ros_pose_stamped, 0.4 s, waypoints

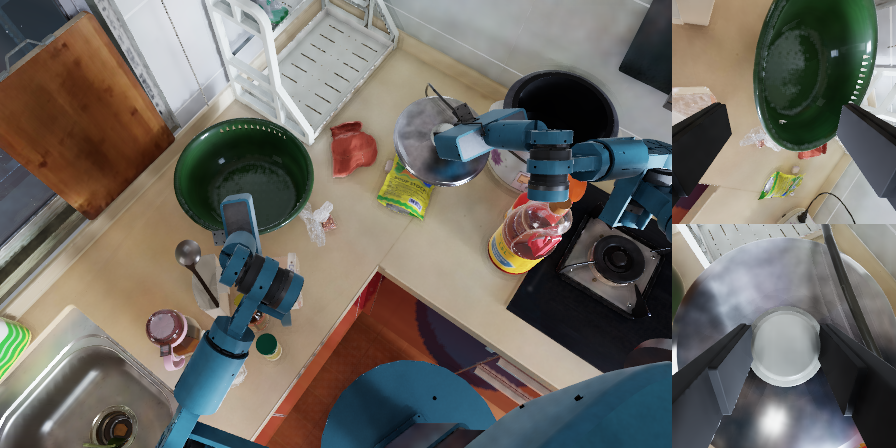R 525 -356 246, 60 -8 -79, -13 -99 -1, 42. L 592 83 217, 51 -20 -84, 76 -34 55, 71. Camera 207 139 1074, 32 -22 -92, -56 -83 0
right_pose: {position: {x: 0.5253, y: -0.3565, z: 0.2459}, orientation: {x: 0.945, y: -0.064, z: 0.321, w: 0.019}}
right_gripper: {position: 0.0418}
left_pose: {position: {x: 0.5923, y: 0.0833, z: 0.2171}, orientation: {x: 0.803, y: 0.524, z: 0.165, w: 0.233}}
left_gripper: {position: 0.0712}

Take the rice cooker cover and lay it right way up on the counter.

right_pose: {position: {x: 0.4686, y: -0.2161, z: 0.2039}, orientation: {x: 0.938, y: 0.164, z: 0.302, w: -0.052}}
right_gripper: {position: 0.0000}
left_pose: {position: {x: 0.5923, y: 0.0843, z: 0.2168}, orientation: {x: 0.802, y: 0.526, z: 0.163, w: 0.233}}
left_gripper: {position: 0.0720}
